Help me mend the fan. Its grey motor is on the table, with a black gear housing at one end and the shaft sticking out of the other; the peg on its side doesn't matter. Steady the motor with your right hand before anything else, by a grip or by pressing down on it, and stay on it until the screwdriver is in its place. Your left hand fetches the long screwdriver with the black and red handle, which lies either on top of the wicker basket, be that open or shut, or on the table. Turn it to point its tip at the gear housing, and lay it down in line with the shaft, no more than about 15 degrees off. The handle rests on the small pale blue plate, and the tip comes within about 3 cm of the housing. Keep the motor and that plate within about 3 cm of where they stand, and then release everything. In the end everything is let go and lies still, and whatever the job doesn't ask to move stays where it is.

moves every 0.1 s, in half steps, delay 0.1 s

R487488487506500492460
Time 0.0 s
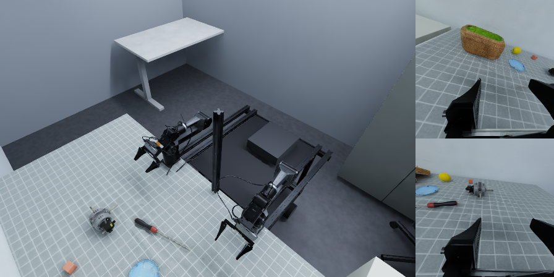C545 R411747442430538439432490572100 L519744333436542435423473558100

R473478473513500485460
R458462455514500480460
R447452440514498480460
R442454436514498480460
R445464430516496479463
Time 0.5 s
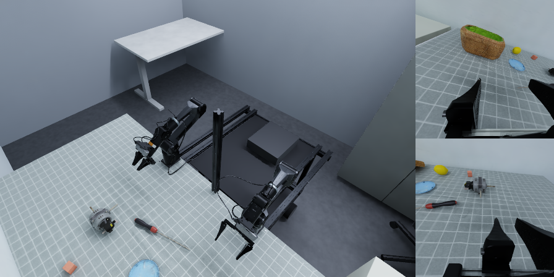C545 R404742434438556445430492571022 L519744333436542435423473558100

R448472428517494480479
R449480426519492479500
R466490449513494485500
R471496448516494485500
R469500438518494482500
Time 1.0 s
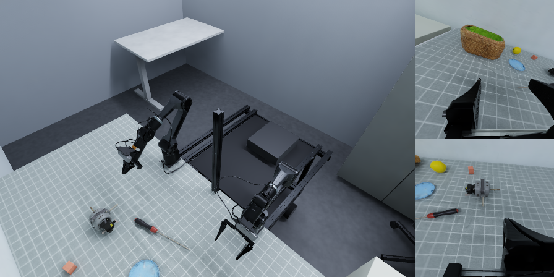C545 R395738422447568450427494568000 L519744333436542435423473558100

R461496426520494480500
R471498448514496486500
R473504448516494487500
R472508438518494485500
R468510425521494482500
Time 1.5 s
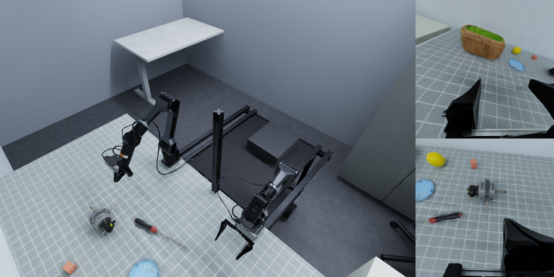C545 R389739410458580456424496565000 L519744333436542435423473558100

R478508446517496486500
R479514448517496486500
R478520440521494485500
R474524428524494482500
R480518449520496486500
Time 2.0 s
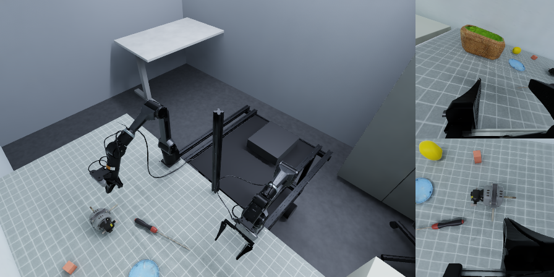C545 R383742396470589466421497561000 L519744333436542435423473558100

R482528453521496485500
R480536449524496482500
R479542445527498482500
R482546456526498483500
R486544469521500485500
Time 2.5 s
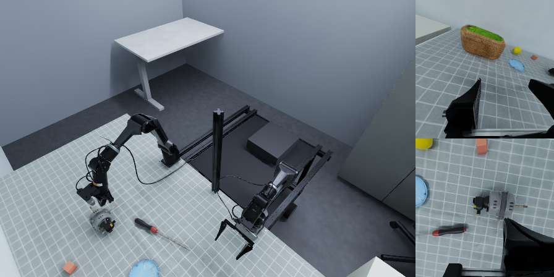C545 R379749383482596479419498559000 L519744333436542435423473558100

R487540479517500489500
R493526490513500493500
R494522494507500496500
R496520496
R494518494
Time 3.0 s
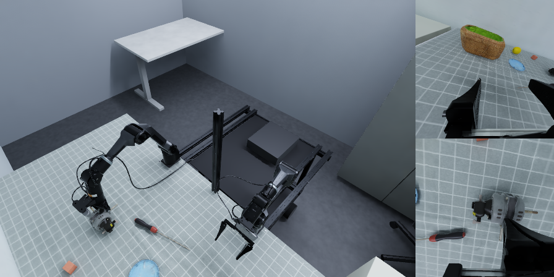C545 R377756380489599488419498559000 L519744333436542435423473558100

R494514494
R493512493
R493518493
R492522491
R492528491
R492526491
R492526491
R492526491
R492526491
R492526491
R492526491
R492526491
R493526493
R493532493 L483496486501504490472
R493538493 L466494469506508480472
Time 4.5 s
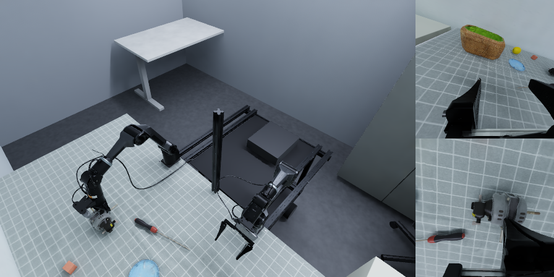C545 R377757380489599488419498559000 L518745333437543436423474558093

R493538493 L444484457504516473485
R493536493 L427476454503522472500
R494536494 L445480467499518482500
R494538494 L441488474499522482500
R494538494 L429496480502526476500
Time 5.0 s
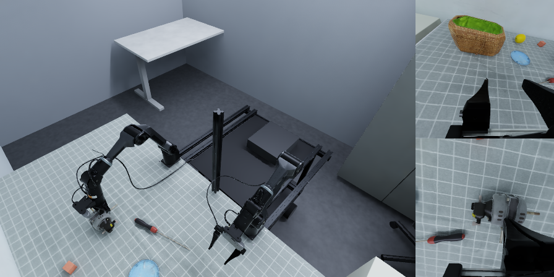C545 R376757379489599488419498559000 L509744327441559445425485565072

R494538494 L414496484503532475500
R494536494 L408498490503536475500
R494538494 L408502501502538473500
R494538494 L409508511503538475500
R494538494 L441510511504524482500
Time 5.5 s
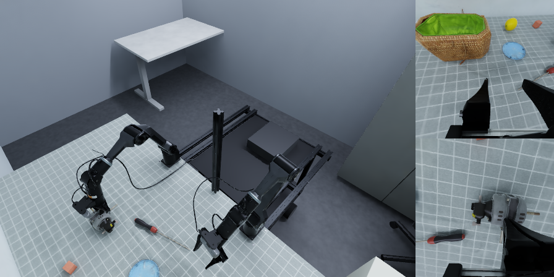C545 R376757379488599488419498559000 L491745325442571461441496581072

R496536496 L443512517502526482500
R496538496 L436512524502530479500
R496538496 L449510520500526483500
R494538494 L446510525499526482500
R496538496 L439514532499530479500
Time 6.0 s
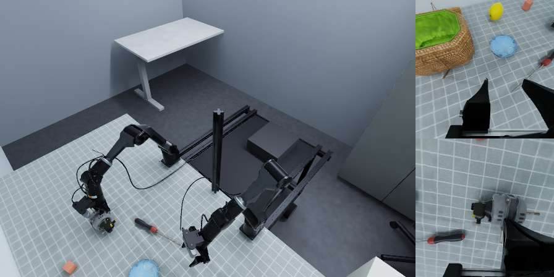C545 R376757379488599488419498559000 L479747328446580473457501590072

R496538496 L448512527500524483500
R496538496 L447512532500526483500
R496538496 L442514541500530480500
R496538496 L450512535499526482500
R496538496 L452514539499528482500
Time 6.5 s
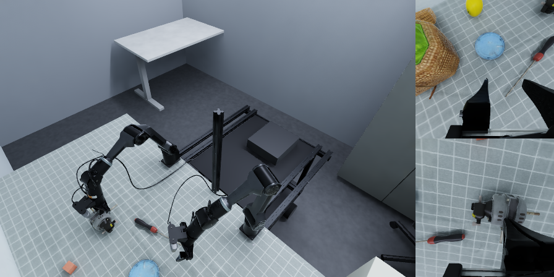C545 R376757379488599488419498559000 L467750335452586483476505597072

R496538496 L446518545499530479500
R496538496 L455514539499526482500
R496538496 L454516545499528482500
R496538496 L452518551497530480500
R496538496 L460514545497526483500
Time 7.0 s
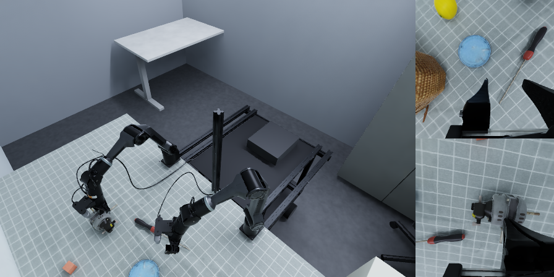C545 R376757379488599488419498559000 L457753343461591491495507600072

R496538496 L460516548496528482500
R496538496 L457518554496530479500
R496538496 L464516546496526482500
R496538496 L464518549496526479500
R496538496 L463520551494528477500
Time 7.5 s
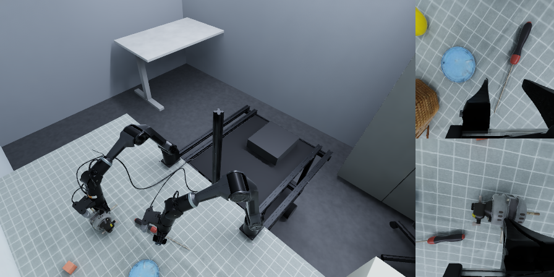C545 R376757379488599488419498559000 L447757354471596496515509598072

R496538496 L470516544497524480500
R496538496 L476516538497522480500
R496538496 L477514531496520482500
R496538496 L477514531496520482500
R496538496 L483512528497518483500
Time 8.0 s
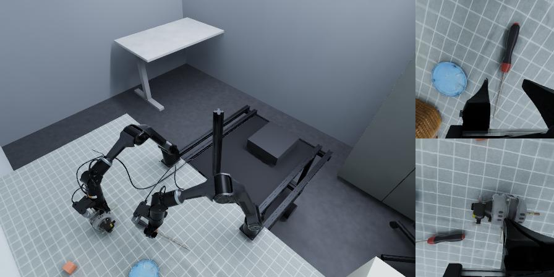C545 R376757379488599487419498559000 L440760362483599498532507595072

R494538497 L491508517497512489500
R496538496 L493508510497510489500
R496538496 L491508508497510489500
R496538496 L490508510497510489500
R496538496 L490508510497510486500
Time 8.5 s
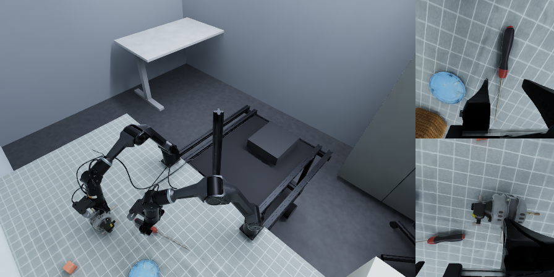C545 R376757379488599487419498559000 L437763365491600498540506591072

R496538496 L490508510497510486500
R496538496 L491508508497510486500
R496538496 L499504507499508490500
R494538497 L501502504499504496500
R496538496 L503500503
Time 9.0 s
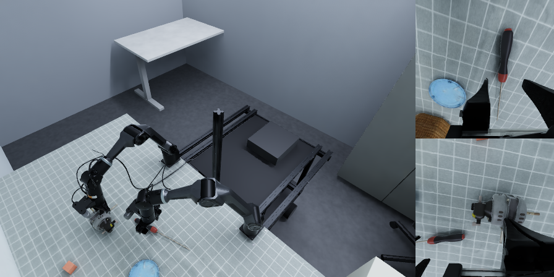C545 R376757379488599487419498559000 L435764366497600497545504589072

R496538496 L501500504
R494538497 L503500503
R496538496 L503500503
R496538496 L503500503
R496538496 L503500503
R496538496 L503500503
R496538496 L503500503
R496538496
R496538496
R496538496
R496538496
R494538497 L496516504500502492500
R496538496 L490534510501502487500
